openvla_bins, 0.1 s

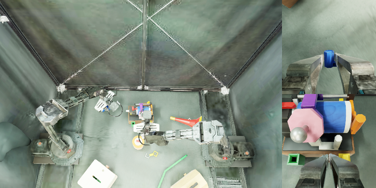R 27 179 1219, -4 -24 97, 100 -2 4, 0. L -218 93 1289, 12 54 84, -60 71 -37, 18. Camera 1245, 1 -45 -89

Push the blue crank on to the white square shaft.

128 129 130 128 128 128 0 136 130 122 127 122 115 0
